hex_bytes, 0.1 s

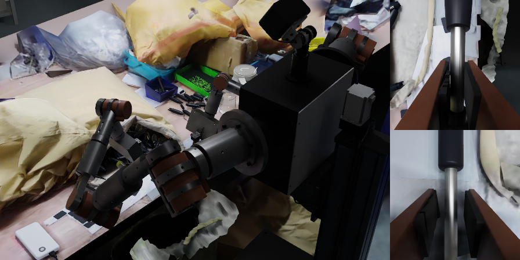R 8 1361 1693, -31 91 -29, -70 -1 71, 22. L -210 1227 1466, 25 94 22, 68 -1 -74, 11. Base. Head 0 57. Camera 1385, 0 60 80, 100 0 0

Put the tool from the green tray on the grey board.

80080080080080080070B800800800800800800FFF800800800800800
